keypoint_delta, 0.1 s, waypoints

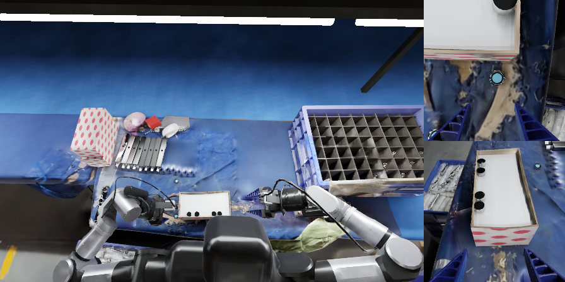R 148 968 170, -85 53 -1, -1 0 100, 59. L -211 1061 144, 42 91 1, 6 -2 -100, 47. Camera 1132, -1 90 44, 100 1 0

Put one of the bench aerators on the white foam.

R500500500500500505500500496 L506509495494503496499501505
